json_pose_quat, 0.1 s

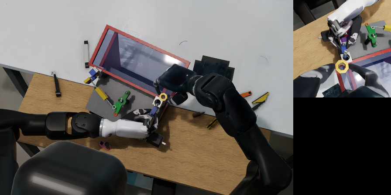R 456 -40 257, -12 20 -97, 43 90 13, 21, tips 1 90 168, 1 135 181, -12 97 120, -32 101 120, -51 103 119. L 448 -17 143, 94 -32 -10, -33 -94 -4, 12, tips -13 112 155, -13 152 160, 5 116 106, 20 117 104, 41 119 105. Camera -16 -147 1315, 39 13 -91, 31 -95 0
{"right": {"position": [0.456, -0.040, 0.257], "rotation": [0.082, -0.212, -0.970, -0.086], "gripper": 0.021, "thumb": [0.001, 0.090, 0.168], "index": [0.001, 0.135, 0.181], "middle": [-0.012, 0.097, 0.120], "ring": [-0.032, 0.101, 0.120], "little": [-0.051, 0.103, 0.119]}, "left": {"position": [0.448, -0.017, 0.143], "rotation": [0.097, 0.731, -0.134, 0.662], "gripper": 0.012, "thumb": [-0.013, 0.112, 0.155], "index": [-0.013, 0.152, 0.160], "middle": [0.005, 0.116, 0.106], "ring": [0.020, 0.117, 0.104], "little": [0.041, 0.119, 0.105]}}

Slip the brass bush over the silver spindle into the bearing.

{"right": {"rotation": [0.082, -0.213, -0.970, -0.087], "gripper": 0.000}, "left": {"position": [0.451, -0.018, 0.145], "rotation": [0.099, 0.730, -0.133, 0.663], "gripper": 0.000, "index": [-0.013, 0.153, 0.160]}}
